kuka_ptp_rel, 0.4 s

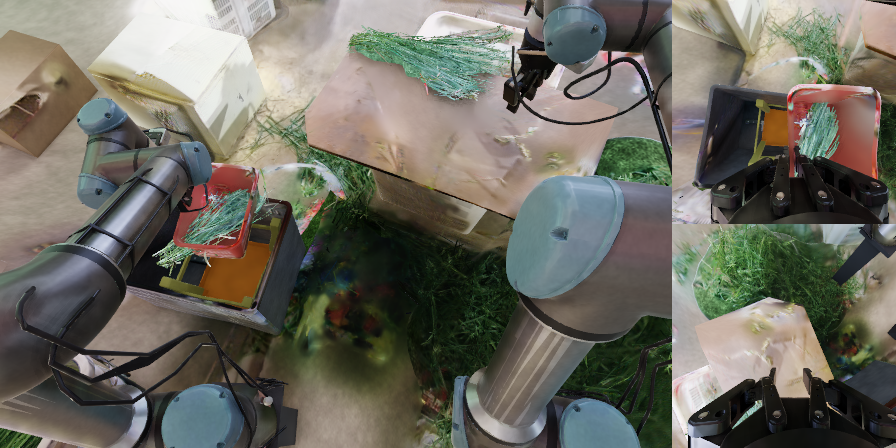R joints 80 -71 80 -99 -90 -51, 639 -283 231, -1 1 -100, -66 75 1, 47. L joints 97 -81 113 -122 -93 -169, 481 486 107, 1 -6 -100, -7 -100 6, 10. Camera -2 3 935, 44 12 -89, 5 -99 -11

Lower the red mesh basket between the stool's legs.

R: GRIP(46.3)
L: PTP_REL {A1 1.96, A2 2.50, A3 1.93, A4 -4.36, A5 -0.10, A6 4.30}
L: GRIP(0.1)
